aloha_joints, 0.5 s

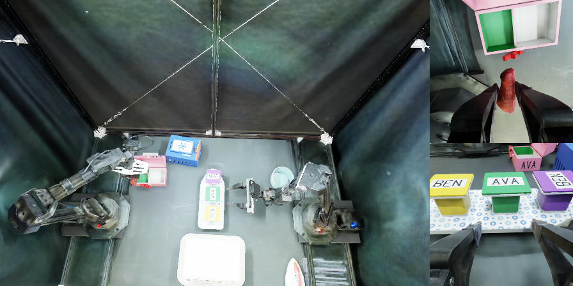R joints -27 22 62 -26 -75 3, 90 -78 62, 1 98 -20, 100 -1 -1, 58. L joints 46 -28 42 0 76 -41, 137 331 154, 1 -1 -100, -8 -100 1, 18. Camera -220 6 1255, 43 -1 -90, 2 -100 2
[0.800, -0.490, 0.726, 0.002, 1.319, -0.711, 0.30, -0.480, 0.389, 1.088, -0.462, -1.304, 0.049, 0.98]

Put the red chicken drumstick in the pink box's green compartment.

[0.916, -0.321, 0.777, 0.007, 1.104, -0.673, 0.00, -0.480, 0.389, 1.088, -0.462, -1.304, 0.049, 1.00]
